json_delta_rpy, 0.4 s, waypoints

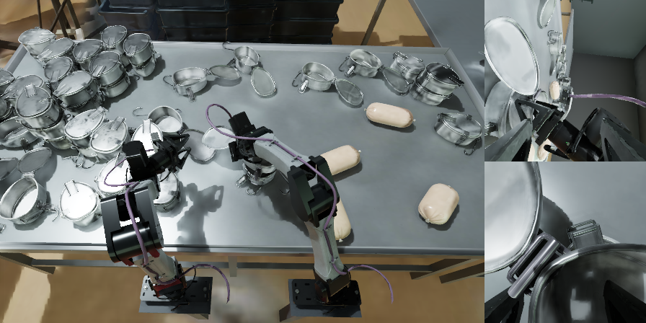R 467 28 112, 46 9 -88, 26 -96 4, 61. L 414 219 223, 76 -64 -15, 17 -3 99, 53. Camera -125 39 969, 54 0 -84, 2 -100 2

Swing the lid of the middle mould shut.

{"right": {"position": {"x": 1.5, "y": 6.8, "z": 6.3}, "rotation": {"roll": 0.4, "pitch": -1.0, "yaw": 0.9}}, "left": {"position": {"x": 0.0, "y": 0.0, "z": -0.1}, "grip": 0.61}}
